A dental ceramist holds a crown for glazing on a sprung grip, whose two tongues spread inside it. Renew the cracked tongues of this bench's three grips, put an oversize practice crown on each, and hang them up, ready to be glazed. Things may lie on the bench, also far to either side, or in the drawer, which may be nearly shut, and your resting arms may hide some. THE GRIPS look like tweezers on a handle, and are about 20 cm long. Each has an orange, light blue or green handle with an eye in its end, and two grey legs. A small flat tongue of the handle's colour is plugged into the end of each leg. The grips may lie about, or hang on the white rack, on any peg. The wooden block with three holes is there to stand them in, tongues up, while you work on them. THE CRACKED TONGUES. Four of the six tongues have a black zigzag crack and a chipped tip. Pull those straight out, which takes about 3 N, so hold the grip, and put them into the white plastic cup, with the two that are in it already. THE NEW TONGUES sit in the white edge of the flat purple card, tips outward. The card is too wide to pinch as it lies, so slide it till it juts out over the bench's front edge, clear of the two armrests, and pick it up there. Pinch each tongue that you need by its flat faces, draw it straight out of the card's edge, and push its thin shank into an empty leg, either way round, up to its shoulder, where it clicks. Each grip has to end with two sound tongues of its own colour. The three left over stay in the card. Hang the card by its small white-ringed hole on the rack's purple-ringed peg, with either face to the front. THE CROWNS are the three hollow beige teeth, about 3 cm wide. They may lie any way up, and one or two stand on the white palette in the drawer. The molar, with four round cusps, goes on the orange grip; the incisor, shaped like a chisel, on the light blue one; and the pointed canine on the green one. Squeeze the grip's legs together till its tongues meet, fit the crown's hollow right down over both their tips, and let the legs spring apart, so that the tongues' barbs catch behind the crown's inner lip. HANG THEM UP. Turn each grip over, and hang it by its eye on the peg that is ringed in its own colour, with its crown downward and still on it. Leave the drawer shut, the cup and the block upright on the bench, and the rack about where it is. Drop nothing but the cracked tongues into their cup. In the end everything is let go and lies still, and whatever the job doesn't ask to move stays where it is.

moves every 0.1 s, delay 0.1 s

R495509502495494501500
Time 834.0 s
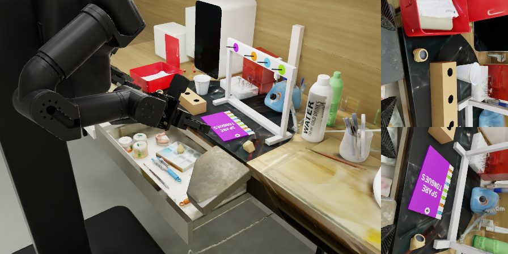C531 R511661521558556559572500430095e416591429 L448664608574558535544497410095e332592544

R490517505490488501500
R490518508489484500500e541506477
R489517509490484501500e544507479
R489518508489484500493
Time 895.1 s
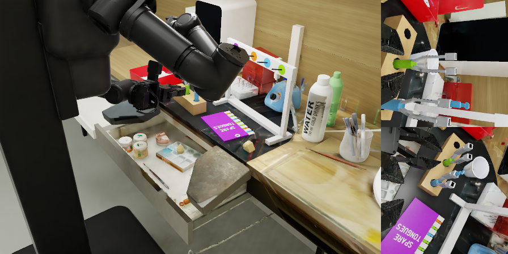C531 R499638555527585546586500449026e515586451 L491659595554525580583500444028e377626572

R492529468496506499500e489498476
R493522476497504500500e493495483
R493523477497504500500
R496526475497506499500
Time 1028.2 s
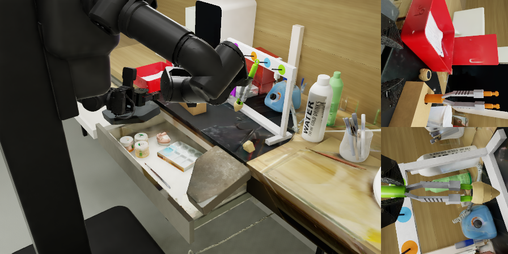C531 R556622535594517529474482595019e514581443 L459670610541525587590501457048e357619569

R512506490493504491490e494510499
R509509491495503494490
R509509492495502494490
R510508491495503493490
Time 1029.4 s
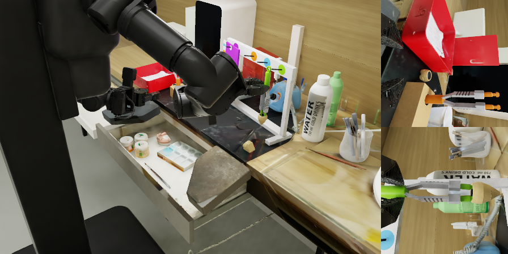C531 R567627530598502521479498598019e511587445 L459670610541525587590501457048e356619568

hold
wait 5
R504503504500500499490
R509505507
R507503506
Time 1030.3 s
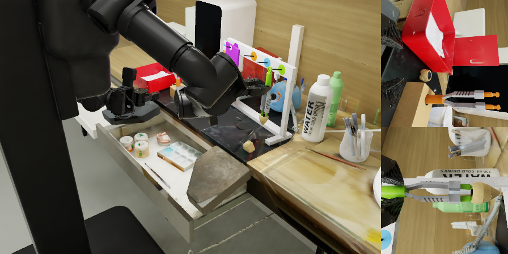C531 R569628532598502521479499598019e511588446 L459670610541525587590501457048e356619568

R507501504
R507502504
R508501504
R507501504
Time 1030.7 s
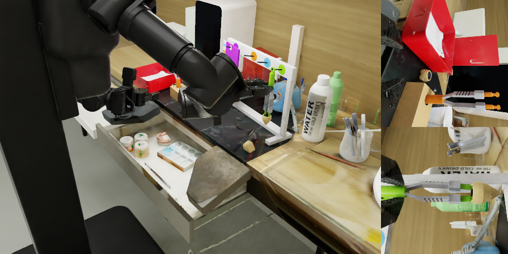C531 R572629533598502521479499598019e511589447 L459670610541525587590501457048e356619568

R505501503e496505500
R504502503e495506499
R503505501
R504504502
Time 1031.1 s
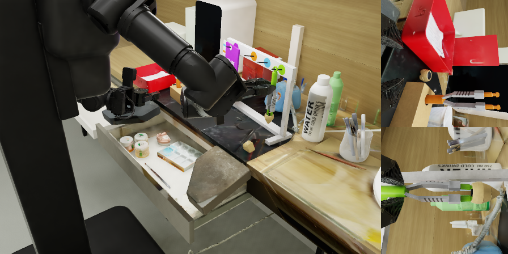C531 R574629535598501521479498598019e511590448 L459670610541525587590501457048e356619568

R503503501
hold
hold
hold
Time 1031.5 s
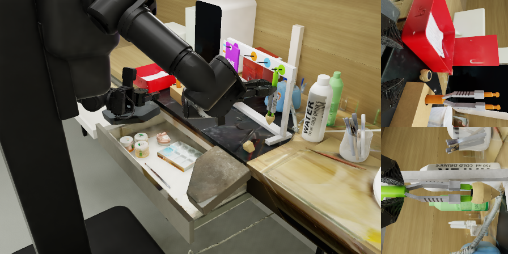C531 R574630535598501521479498598019e510591448 L460670610542526587590499456048e355618570

hold
R500500500500500500514 L502498503494502495500
R500500500500500500512 L504497507489504489500
R500500500500500500510 L501495510486503489500
L499495508484501491500
R485500497 L500493506485500493500
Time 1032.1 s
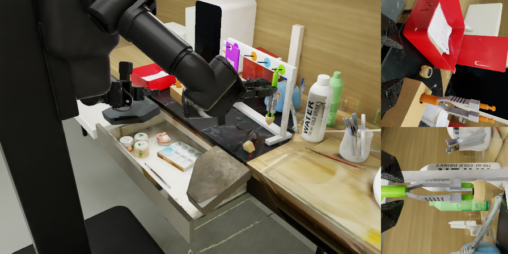C531 R575630535598501521479498598029e510591448 L461669613549536579587479455048e351616573

R470500494 L500494505487499495500
R467504493 L500495504489499496500
R482505495 L499495504486499497500
R494503497e493505495 L499495505483498497500
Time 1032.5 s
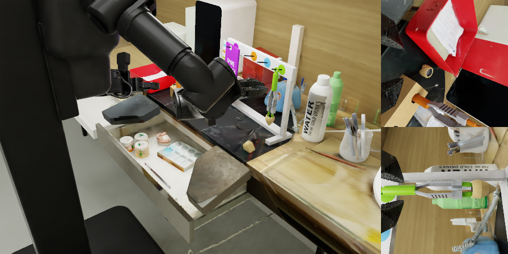C531 R565630534598501521479498598029e509592447 L460668614550548572586465463048e347613577

R499501498e493505495 L500491506483497497500
R499502498 L500491505482496498500
R499502499 L500491505482496498500e495495508
L500491506483496498500e496496507
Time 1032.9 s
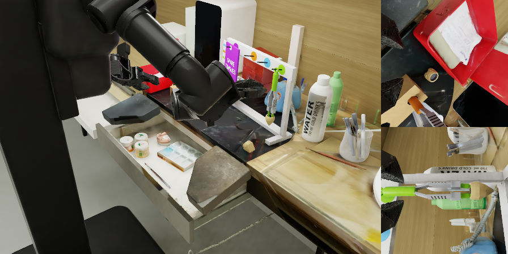C531 R565630533598501521479498598029e507592445 L460666615549566557586453480048e345611583

L499492507483495500500
L500492507483494501500
L504490508483494500500
Re494504497 L504490509483494500500
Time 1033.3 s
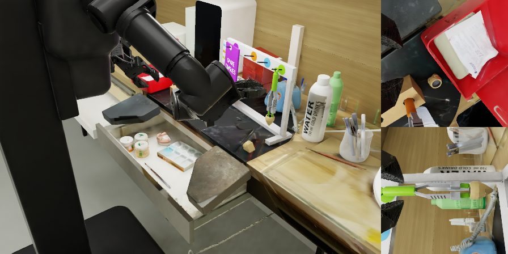C531 R565630533598501521479498598029e507593445 L460665616544579543588452498048e345610586

Re494505496 L505490511484493501500
R499502499 L506491511485493502500
L508492511485493502500
L509493513484492503500
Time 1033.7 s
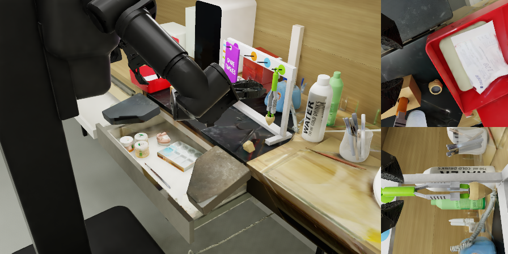C531 R565630533598501521479498598029e506593445 L461663618537590523589459521048e353614592

L511494515485491505500
L514493517486491505500
L519495518486491506500e535484563
L522497521487490508500e537464587
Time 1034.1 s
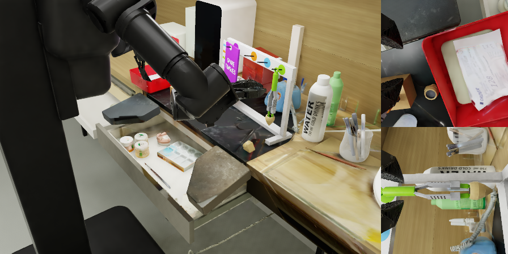C531 R565630533598501521479498598029e506594444 L465662621528596506587472540048e365613602

Re494504497 L523500528493492512500
Re494504497 L527501525495494512500
R499501498 L523500520498496509500e543474535
L519499519501496506500
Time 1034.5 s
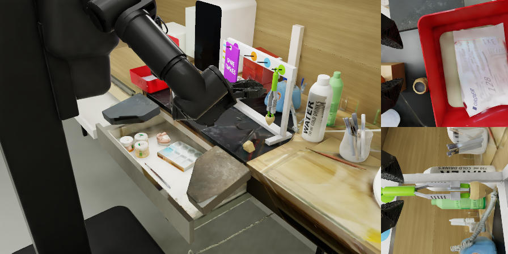C531 R564630533598502521479498598029e505594444 L474663631512599499586490551048e382601626

L516502513501497506500
L514503510500498505500e528486512
L512501509501498504500
L509501509501498504500
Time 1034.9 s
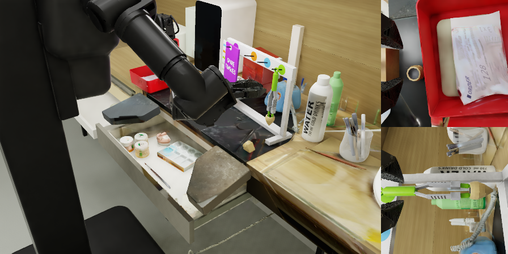C531 R565630533598501521479498598029e504595444 L479665635505600499584496553048e392597631

L508501505500499503500
L506501505500499503500
Re495504498 L505501505500499503500e513487507
Re494504498 L505501505500499503500e514486507
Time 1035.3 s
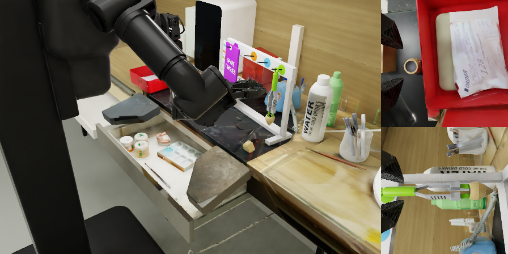C531 R565629533598501521479499598029e504595443 L481666636502600498584499554048e397595632

R499502500 L505500507
L503500504
hold
hold
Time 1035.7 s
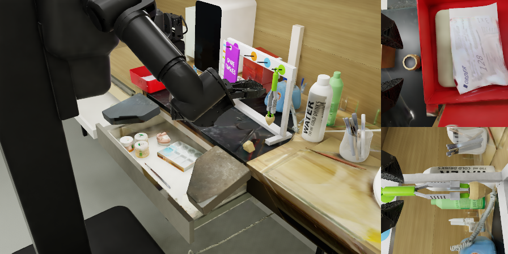C531 R565630533598501521479498598029e503595443 L482666637501600500584500555048e400592633

hold
hold
hold
L500512500500499501500
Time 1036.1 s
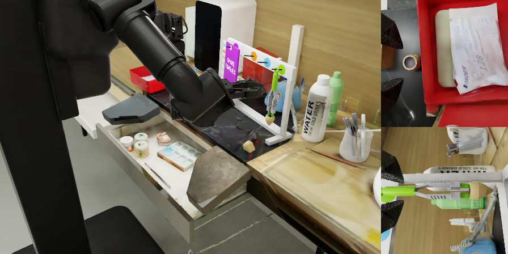C531 R565630533598501521479498598029e503596443 L482666637500600499584500555048e400593633

L499521499500498501500
L497524497
L497515498e502495503
L498512499e503492505
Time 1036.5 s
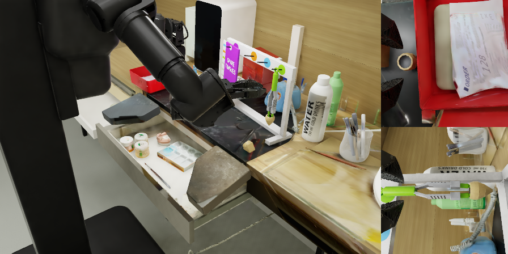C531 R565630533598501521479498598029e503596443 L482674636500600499583501556048e401594632

L499509504
L499511502
L499510499
L498509498e502496502
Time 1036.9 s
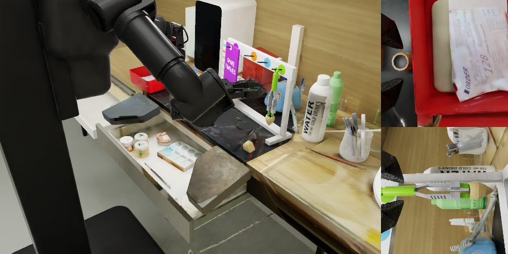C531 R565630533598501521479498598029e503596443 L482676638500600500583500556048e402592632

L498509499e502495503
L499507503
L499507502
L499505500
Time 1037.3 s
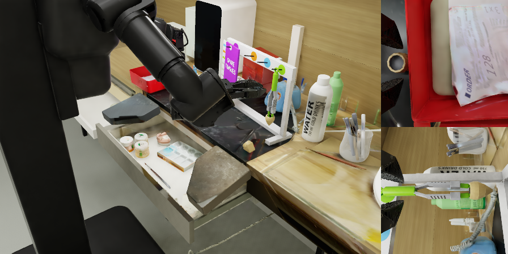C531 R565630533598501521479498598029e503596443 L482680638500600500583500556048e403592633

L498503499500499500460
L499502499500499500460
L499501499500500500461
L500501499500500500468
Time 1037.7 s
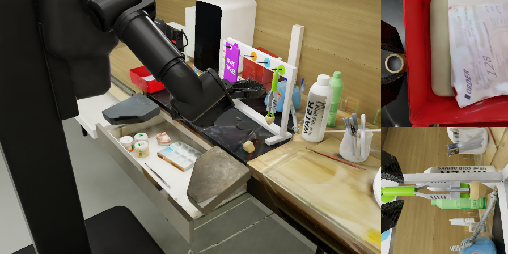C531 R565630533598501521479498598029e503596443 L482680637500600500582500557033e403592633

L500501499500500500468
L500501499500500500468
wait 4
L495491496499502499490
L489482493497504498490
L482481489498508498490
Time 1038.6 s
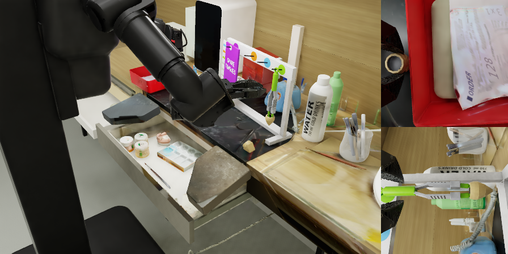C531 R565630533598501521479498598029e503596443 L479676635501600498585500553033e398591634

L478484484500511499490
L475488477500513500490
L473489477501514501490
L476491481501512501490
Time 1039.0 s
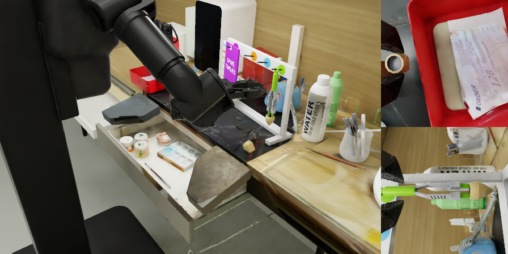C531 R565630533598501521479498598029e503596443 L470671626501600498593500537033e389587637

L482495484501514500490
L485497486501517500490
L489501489501519500490e494486507
L494503492501519500490e498487506
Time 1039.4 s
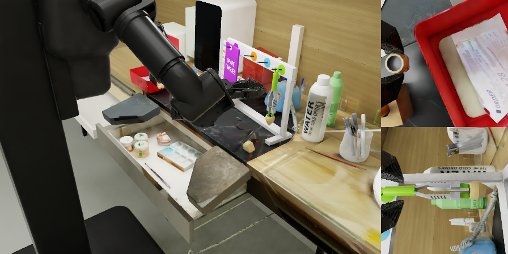C531 R565630533598501521479498598029e503596443 L465671620501600498599499516033e385584638

L498503497501518501490
L500504499501518500490
L501505500501518500490
L501506500502517500490
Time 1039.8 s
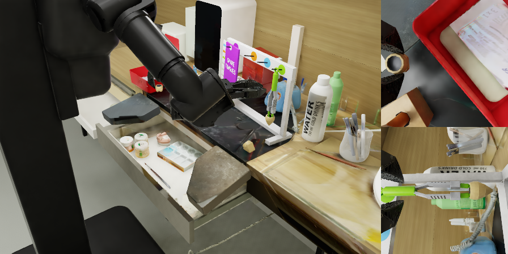C531 R565630533598501521479498598029e503596443 L464673618500600499599500486033e386581640

L502506499502517500490
L502506497501518500490
L503507499501518500490
L502507500501516500490
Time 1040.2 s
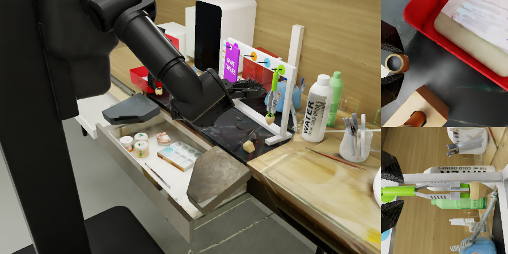C531 R565630533598501521479498598029e503596443 L465676616500600500592500461033e387581640

L502505501501510500490
L502504502500504500490
L502505501500502500490
L501506501501502500490
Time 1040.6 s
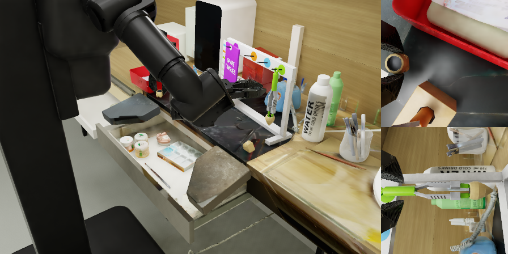C531 R565630533598501521479498598029e503596443 L465679616500600500589500454033e389581640

L501507501501503500490
L501505501e505496501
L500503501e503495502
L501500502
